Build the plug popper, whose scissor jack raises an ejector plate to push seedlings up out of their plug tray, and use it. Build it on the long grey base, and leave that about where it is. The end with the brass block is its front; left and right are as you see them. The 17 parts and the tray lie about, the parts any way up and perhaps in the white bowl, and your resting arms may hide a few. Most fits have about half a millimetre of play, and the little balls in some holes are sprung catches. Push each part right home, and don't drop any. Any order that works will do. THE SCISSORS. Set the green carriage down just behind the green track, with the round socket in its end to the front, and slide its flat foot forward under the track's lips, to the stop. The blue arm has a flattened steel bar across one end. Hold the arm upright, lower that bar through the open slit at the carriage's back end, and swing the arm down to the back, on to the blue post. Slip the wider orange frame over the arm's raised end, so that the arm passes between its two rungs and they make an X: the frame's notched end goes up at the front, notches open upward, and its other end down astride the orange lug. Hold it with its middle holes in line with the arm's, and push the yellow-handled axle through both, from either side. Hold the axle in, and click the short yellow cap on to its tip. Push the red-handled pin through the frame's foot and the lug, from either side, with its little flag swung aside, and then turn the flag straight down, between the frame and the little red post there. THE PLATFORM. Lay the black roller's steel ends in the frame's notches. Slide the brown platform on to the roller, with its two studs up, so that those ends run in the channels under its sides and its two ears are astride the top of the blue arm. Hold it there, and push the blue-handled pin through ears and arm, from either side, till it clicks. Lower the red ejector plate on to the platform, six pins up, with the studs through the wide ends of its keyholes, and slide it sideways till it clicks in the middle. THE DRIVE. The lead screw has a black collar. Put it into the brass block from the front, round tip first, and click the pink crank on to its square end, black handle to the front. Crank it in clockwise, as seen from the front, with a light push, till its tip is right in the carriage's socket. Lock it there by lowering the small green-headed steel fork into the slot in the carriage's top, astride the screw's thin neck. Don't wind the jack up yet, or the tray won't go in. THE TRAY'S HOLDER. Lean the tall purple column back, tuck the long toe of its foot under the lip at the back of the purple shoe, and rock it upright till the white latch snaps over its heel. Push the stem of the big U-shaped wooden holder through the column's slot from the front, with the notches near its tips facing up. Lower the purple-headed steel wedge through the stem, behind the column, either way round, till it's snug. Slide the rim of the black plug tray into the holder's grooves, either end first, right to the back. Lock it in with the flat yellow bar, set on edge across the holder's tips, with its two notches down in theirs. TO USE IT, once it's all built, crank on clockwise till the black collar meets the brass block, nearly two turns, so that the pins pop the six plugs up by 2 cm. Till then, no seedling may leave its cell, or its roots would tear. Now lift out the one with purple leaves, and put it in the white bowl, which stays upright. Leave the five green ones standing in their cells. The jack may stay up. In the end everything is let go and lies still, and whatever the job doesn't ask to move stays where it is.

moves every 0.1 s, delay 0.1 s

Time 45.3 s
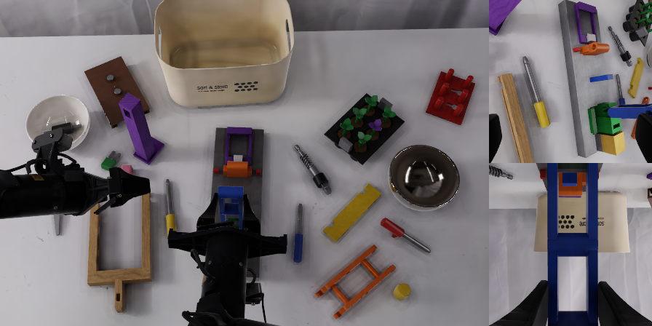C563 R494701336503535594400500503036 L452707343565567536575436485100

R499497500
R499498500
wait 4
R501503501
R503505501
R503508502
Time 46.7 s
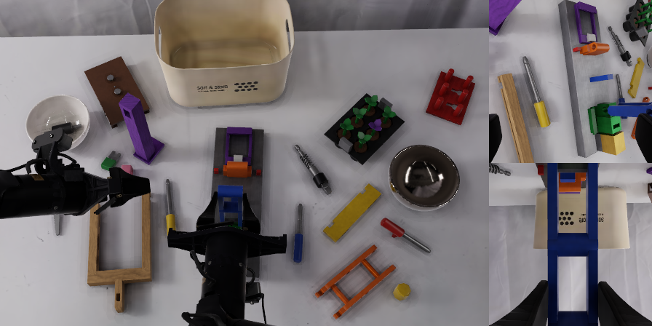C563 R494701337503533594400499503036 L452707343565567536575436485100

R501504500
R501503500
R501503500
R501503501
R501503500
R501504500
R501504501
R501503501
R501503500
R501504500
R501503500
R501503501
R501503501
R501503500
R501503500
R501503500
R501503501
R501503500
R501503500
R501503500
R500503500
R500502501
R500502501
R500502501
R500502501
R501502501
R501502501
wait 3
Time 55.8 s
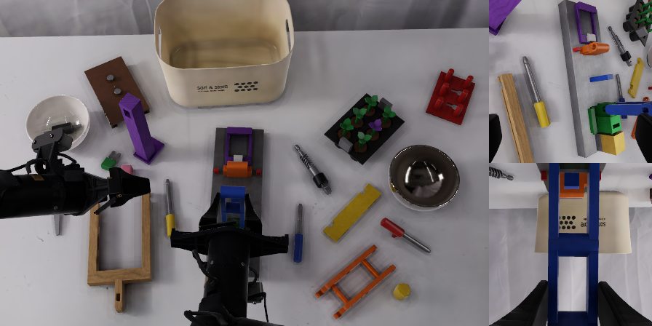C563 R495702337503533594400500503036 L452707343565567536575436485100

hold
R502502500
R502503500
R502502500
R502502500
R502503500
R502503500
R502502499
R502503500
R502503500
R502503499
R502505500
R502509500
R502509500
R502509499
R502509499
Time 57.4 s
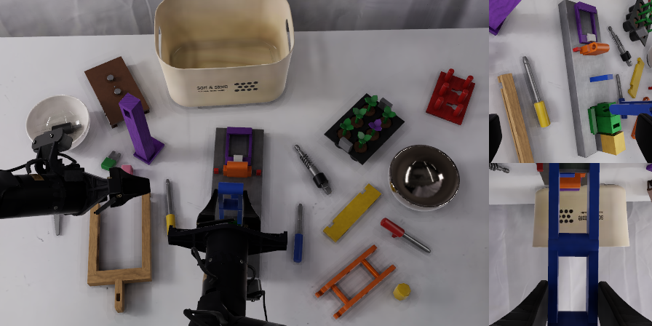C563 R494700337502533594400498503036 L452707343565567536575436485100

R502509500
R502509500
R502509500
R502509499
R502508500
R502508500
R502508500
R502509499
R502509499
R502507500
R502506500
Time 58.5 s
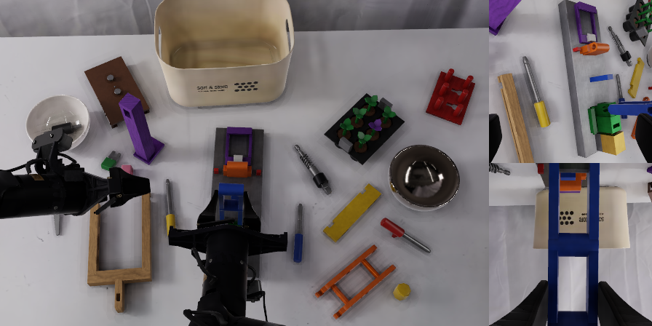C563 R494700337502533594400499503036 L452707343565567536575436485100

R502505500
R501505500
R501505500
R501505500
R501505500
R501505500
R501505500
R501503500
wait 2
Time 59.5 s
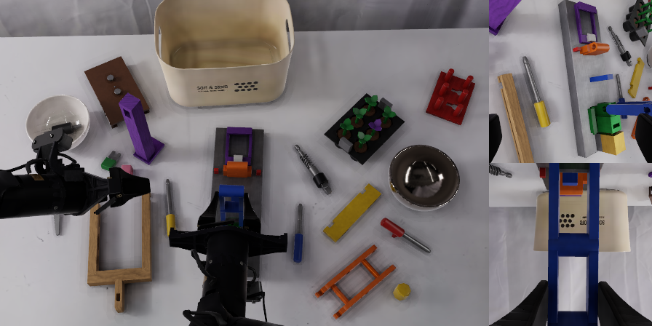C563 R494702337503533594400500503036 L452707343565567536575436485100

hold
hold
hold
hold
hold
R501501500
R501501499
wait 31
R500503500
R500506500
R500507500
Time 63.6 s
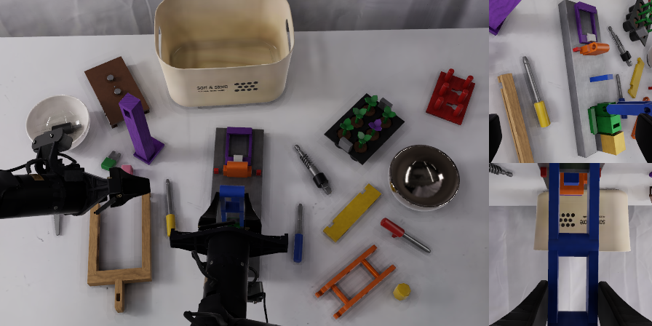C563 R495702337503533594400500503036 L452707343565567536575436485100

R500510500
R500513500
R499514500
R499513501
R499513501
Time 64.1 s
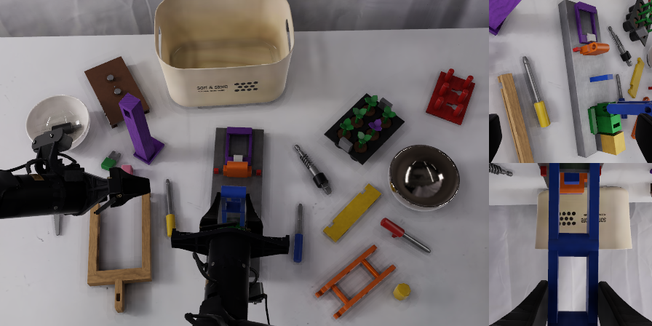C563 R495702337503532595400499504036 L452707343565567536575436485100

R499513501498499498500
R499513501498499498500
R499513501498499498500
R499513501498499498500
R499513501498499498500
R499513501
R499512500
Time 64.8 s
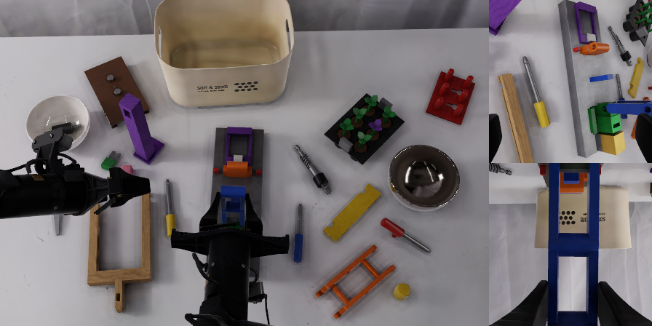C563 R495702337503531595400499503036 L452707343565567536575436485100

R499512500
R500512500
R500512500
R500512500
R500512500
R500512500497500499500
R500512500497500499500
R500511500
R500511500
R500511500
R500505500
R500500500
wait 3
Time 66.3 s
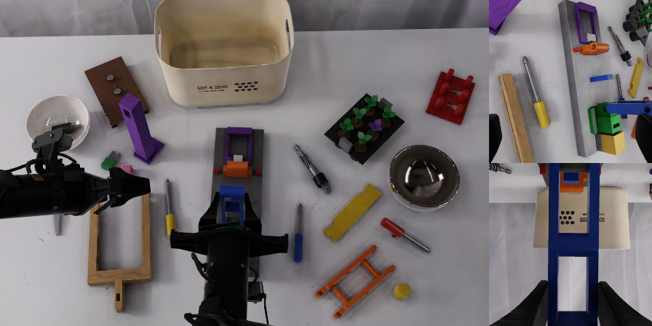C563 R495702337502531595400500502036 L452707343565567536575436485100

hold
hold
hold
hold
hold
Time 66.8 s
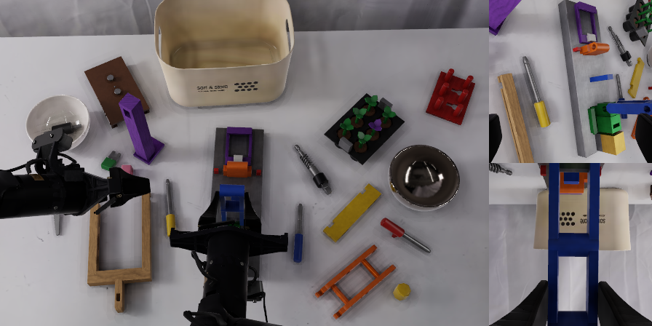C563 R495702337503532595400501503036 L452707343565567536575436485100

R502502499
R502503498
R503503499
R504503499
R503501501
R501491504503500500500
R500489505504501499500
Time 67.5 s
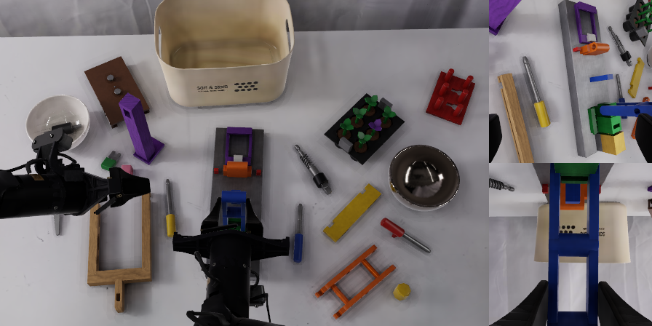C563 R495706337502537593400500502036 L452707343565567536575436485100

R499488505505501499500
R498487504505501499500
R497487503505501500500
R497487502505501500500
R497487501505501500500
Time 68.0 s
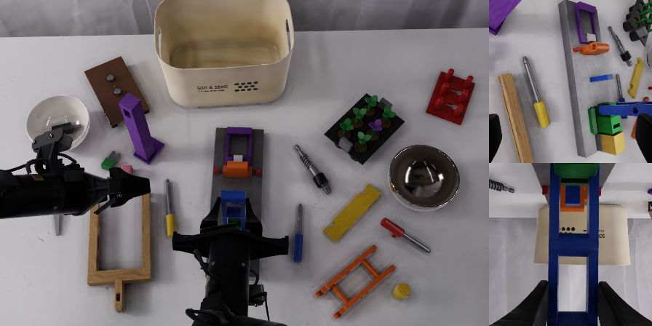C563 R495706337503538593400501502036 L452707343565567536575436485100

R497487499505500500500
R497487498505500500500
R499487498505500500500
R501487499505501500500
R502487499505501500500
R503487500505500500500
R503487501505500500500
R503487502505500500500
R501487502505500499500
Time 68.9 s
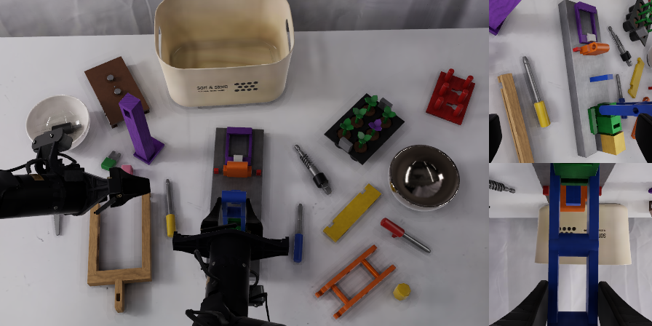C563 R495706337503537593400500503036 L452707343565567536575436485100

R500487502505500499500
R499487502505500499500
R499487501505500499500
R499487501505500499500
R499487501505500499500
R499487501505500499500
R499487501505500499500
R499488502505500499500
R500488502504500500500
R500489502504500500500
R500489502503500500500
R500489502503500500500
R500489502503500500500
R500489502503500500500
R500489502503500500500
R500490502503500500500
R500490502503500500500
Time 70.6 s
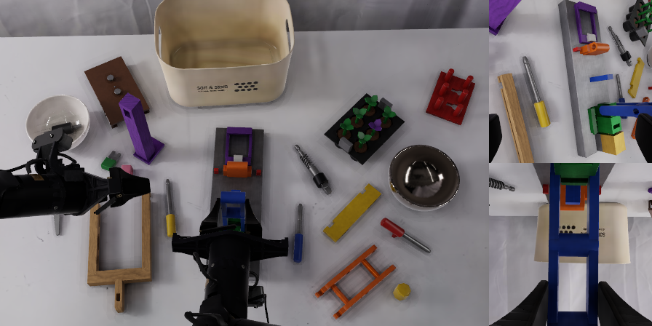C563 R495706336503536593400501502036 L452707343565567536575436485100

R500492502
R501494502
R501494502
R501494502
R501494502
R501494502
R501494502
R501495502
R501497502
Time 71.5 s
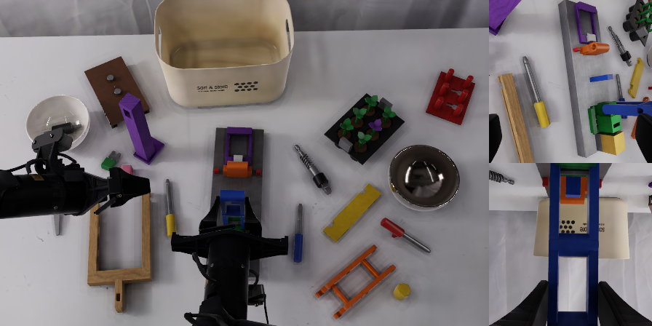C563 R495704337503534594400502502036 L452707343565567536575436485100

hold
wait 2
R500503501
R500506501
R500509501
R500511500
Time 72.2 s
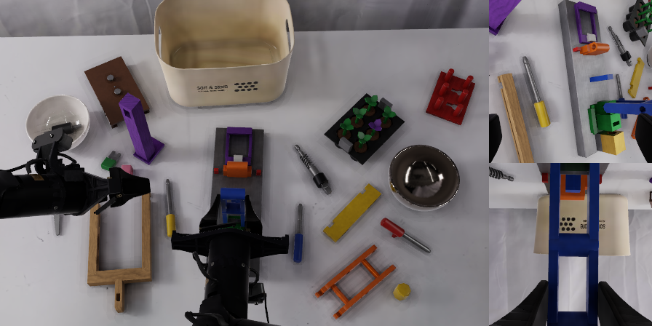C563 R495703337503533594400501502036 L452707343565567536575436485100

R499512499
R499512499
R499511498
R499510498
R499510498
R499510498
R499510498
R499510498
R499509498
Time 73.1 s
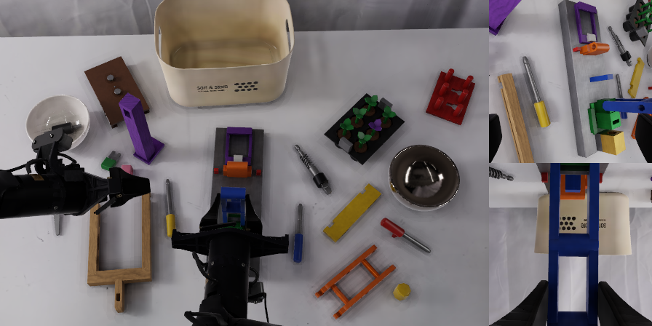C563 R495704337503533594400501503036 L452707343565567536575436485100

R499507498
R499505499
R499504499
R499503499
R499503499
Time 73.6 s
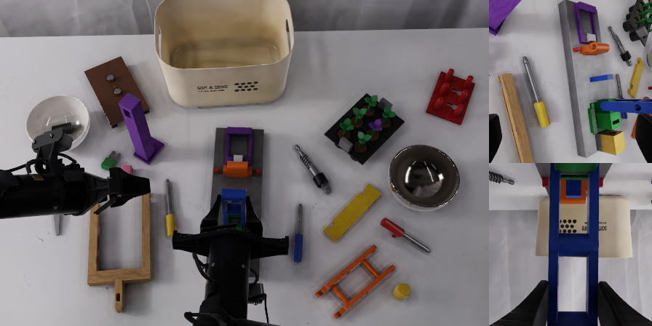C563 R495705337503533594400500503036 L452707343565567536575436485100

R499503499
R499503499
R499503499
R499503499
R499503499
R499502499
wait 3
R499502502495499500508
R499504505490497500500
R500504511484497502500
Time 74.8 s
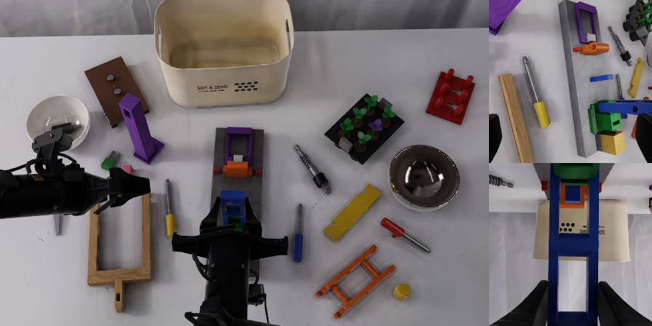C563 R495706337502535594400502502036 L452707343565567536575436485100

R501504515479498503500
R501505517476499503500
R501506516475499503500
R500508517476499503500
R500510518476499503500
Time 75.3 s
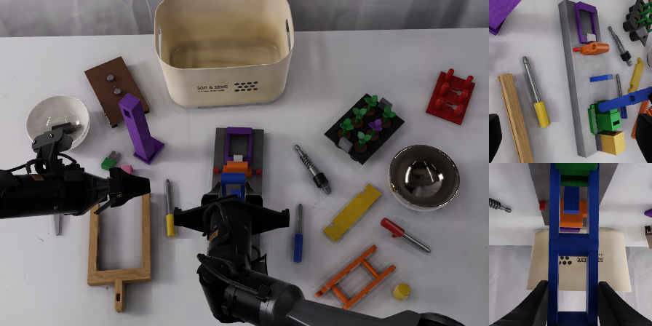C563 R495707344500559580400501500036 L452707343565567536575436485100

R500517523480500503500
R500521527485500502500
R502521523490500501500
R501522518492500501500
R500521513493500501500
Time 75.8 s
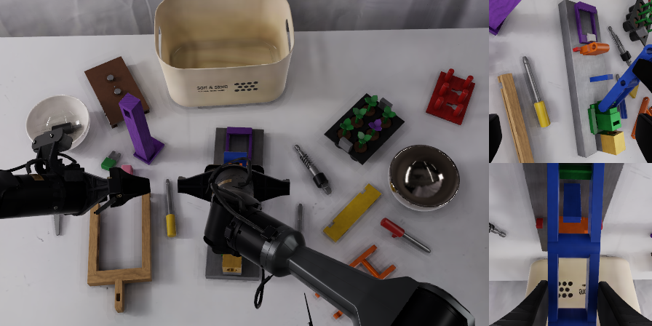C563 R495712353500575566400500500036 L452707343565567536575436485100

R500520511494500501500
R500519509495500501500
R500516507495500500500
R500513505496500500500
R500512503496500500500
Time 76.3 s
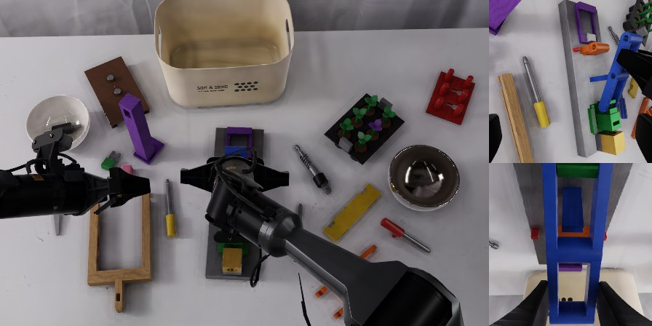C563 R495718358499579561400499499036 L452707343565567536575436485100

R500512503497501500500
R500512503497501500500
R501512503497501501500
R501509502497500501500
R501508502
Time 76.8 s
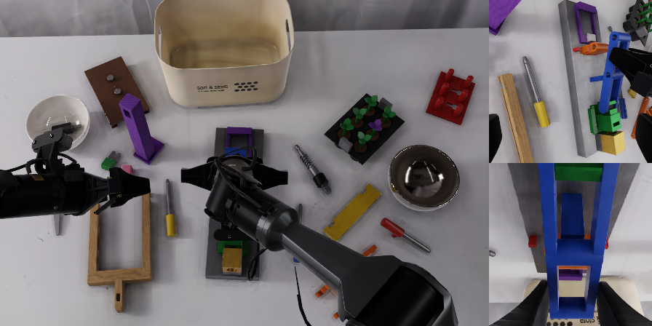C563 R495720359499581559400499499036 L452707343565567536575436485100

R501507501
R501507501
R501507501
R501507501
R501507501
R501507502
R501507501
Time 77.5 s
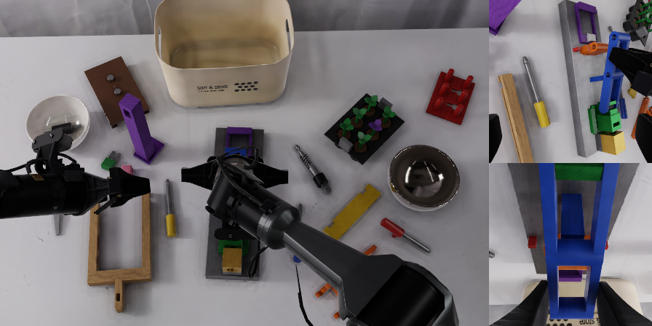C563 R495720359498581558400499499036 L452707343565567536575436485100

R501506501
R500506501
R500506501
R500506501
R500506501
R501506501
R501506501
R500506501
R500506498499501500505
R500506495
R500506495
R500507497
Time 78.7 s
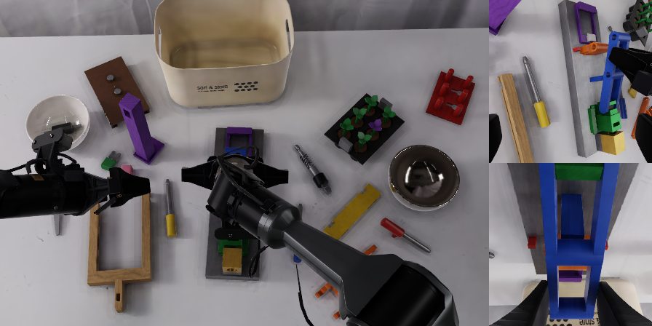C563 R495720359498581558400498499036 L452707343565567536575436485100

R500506499
R500506499
R500506499
R500506499
R500506499
R500506499
R500506499
R500506499
R500506499
R500506499
R500506499
R500506499
R500506499
R500506499
R500506496
R500506493
R500506495
R500506497
R500506497
R500506497
R500506497
R500506497
R500505497
R500505497
R500505497
R500505497
R500505497
R500505497
R500505497
R500505497
R501505497
R500505497
R500505497499500499514
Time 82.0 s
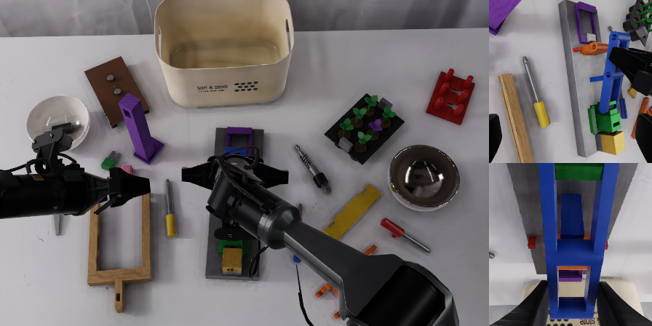C563 R495720359498581558400498499036 L452707343565567536575436485100

R500505497499500499512
R500502498500500500507
R497485503503500502500
R494476505505499504500
R494475506505499504500
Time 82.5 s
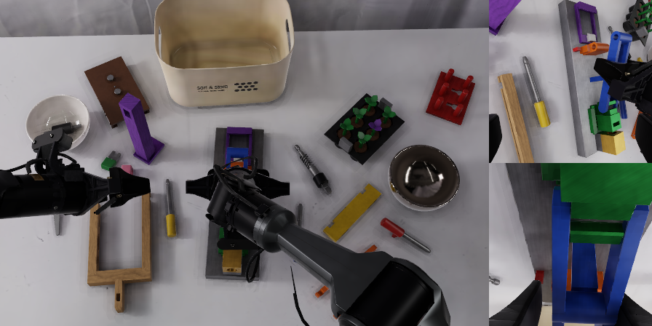C563 R497729356502584554400502501047 L452707343565567536575436485100

R494475506505499503500
R494475506505499503500
R495475506505499503500
R495475506505499503500
R495475506505499503500
R495475506505499503500
R495475506505499503500
R495476505504499503500
R496480504504499503500
R498488502
R499494501
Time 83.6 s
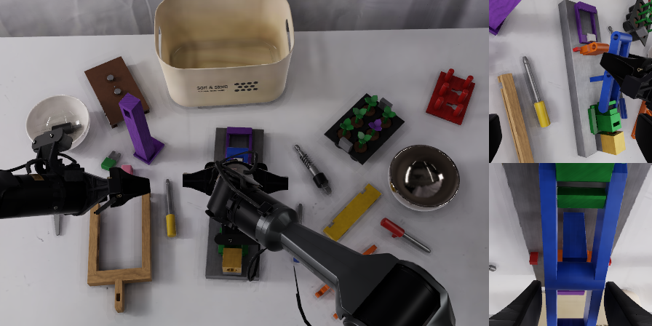C563 R496724358499583556400499500047 L452707343565567536575436485100

R500496501
R500496501
R500496501
R499496501
R500496501
R500496501
R499496501
R500497501
R500497501
R500497501
R500497501
R500498501501500500495
R500499500500500500495
R500499500500500500490
R500499500500500499490
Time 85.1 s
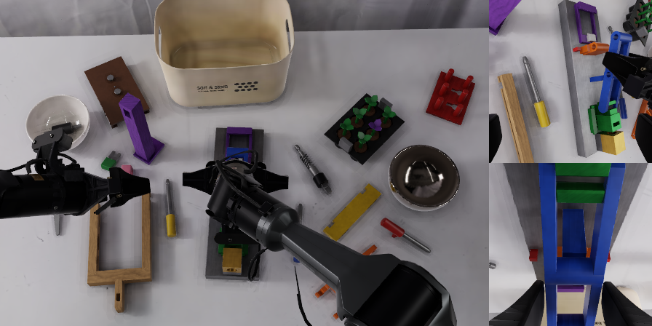C563 R496723358499582557400499500041 L452707343565567536575436485100

R500499500500500500490
R500499500500500500490
R500499500500500500495
R499499498500500500495
R499499495500500500495
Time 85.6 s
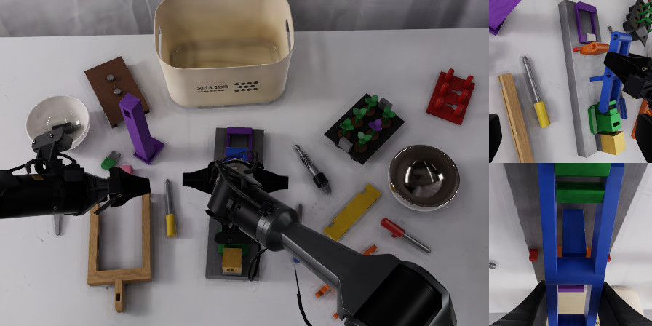C563 R496723358499582557400499500036 L452707343565567536575436485100

R499499494500500500505
R500499493
R500499495
R500499497
R500499497
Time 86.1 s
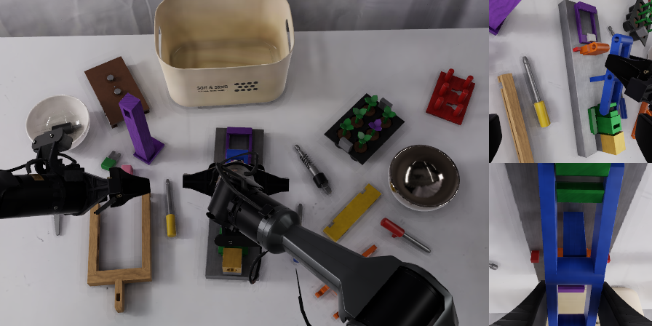C563 R496723357499582557400498501036 L452707343565567536575436485100

R500499497
R500500500
R501500502
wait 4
R499499500500499499514
R499500500500500499513
R500500500500500499508
R501502499
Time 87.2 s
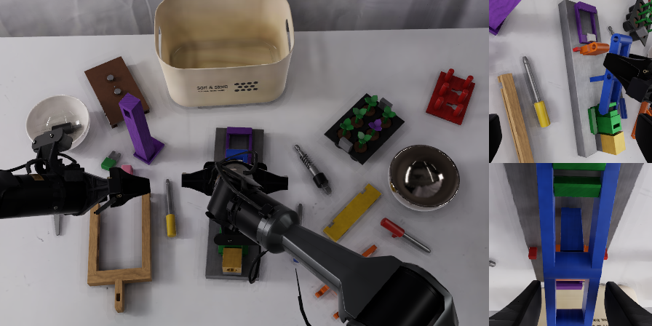C563 R495722357498582557400498500047 L452707343565567536575436485100

R501503499
R501503499
R502503499
R502503499
R502503499
R502503499
R502503499
R502503499
R501503499
R501503499
R501503499
R502503499
R502503500
R502502500
R502502500
R501492494500502501500 L486499493499497504500
R500482489500503502500 L474497486498495509500
R500475486500503502500 L466496482498493511500
R500477488500503502500 L471498485498494510500
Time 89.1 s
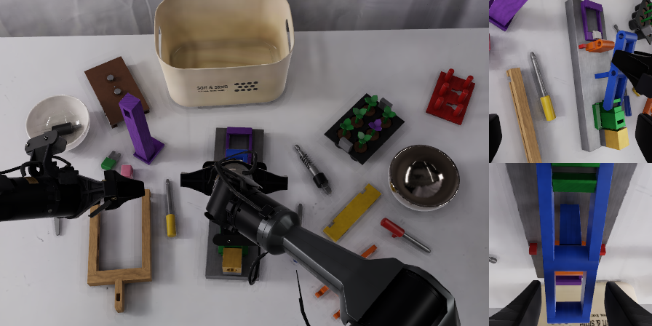C563 R495719356498582558400498500047 L449706340561570537578439487100

R499486491499505504500 L474500487498494509500
R498493495499507505500 L477500488498495508500
R499496497500508506500 L478500489499495507500
R499496497500507505500 L481500490499495506500
R499497497500505505500 L484500492499495505500
